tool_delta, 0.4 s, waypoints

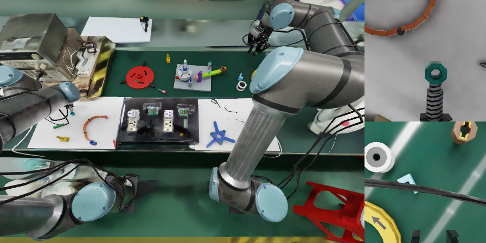R 417 600 689, 0 100 0, -58 0 82, 30. L -631 673 372, -10 98 17, -86 0 -52, 16. Camera 753, 0 93 38, 100 0 0

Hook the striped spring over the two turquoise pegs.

R500500500500500500499 L457394411504499519484
